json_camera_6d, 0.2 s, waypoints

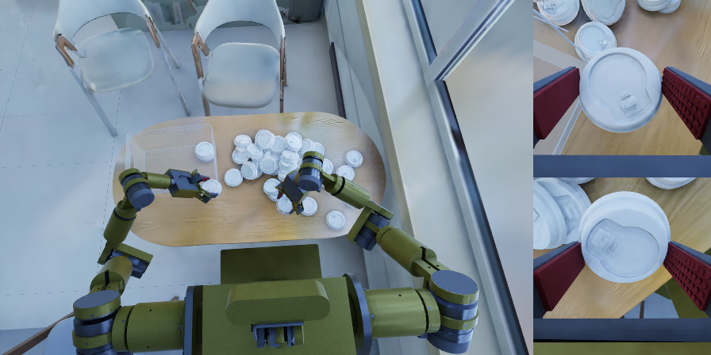R 77 107 1190, -18 47 87, 61 74 -27, 71. L -215 38 1157, 51 11 85, 49 78 -39, 70. Camera 1234, -1 -33 -94
{"right": {"position": [0.077, 0.107, 1.190], "rotation": [0.773, -0.478, 0.417, 0.609, 0.744, -0.275], "gripper": 0.071}, "left": {"position": [-0.215, 0.038, 1.157], "rotation": [0.702, -0.621, -0.348, 0.492, 0.777, -0.394], "gripper": 0.070}}

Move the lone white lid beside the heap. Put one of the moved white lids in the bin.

{"right": {"position": [0.018, 0.112, 1.201], "rotation": [0.835, -0.393, 0.386, 0.515, 0.804, -0.296], "gripper": 0.059}, "left": {"position": [-0.268, 0.019, 1.166], "rotation": [0.642, -0.699, -0.314, 0.604, 0.714, -0.355], "gripper": 0.060}}
